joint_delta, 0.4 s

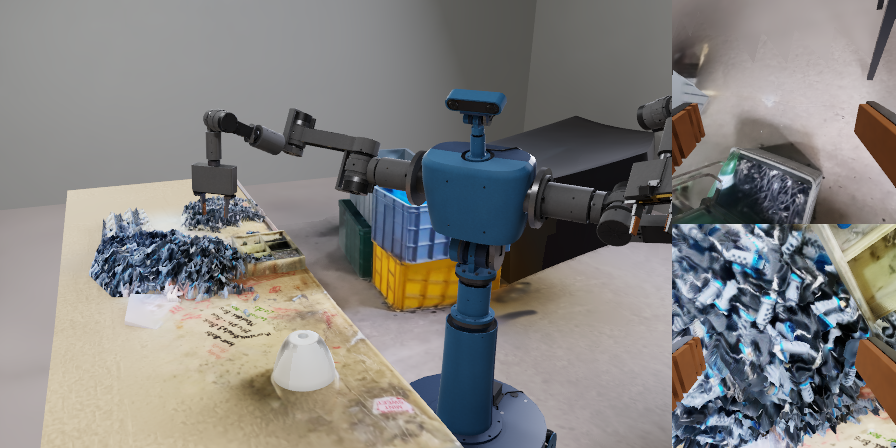R joints 39 11 -65 -96 -113 -33, 346 -736 161, 6 0 -100, -29 96 -2, 68. L joints -81 11 -112 -106 113 -6, 371 488 361, 67 0 -74, -38 -86 -35, 68. Base. Camera 1741 610 815, -79 -51 -34, -54 84 0

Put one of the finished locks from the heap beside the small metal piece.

R438445465518583657500 B500500500
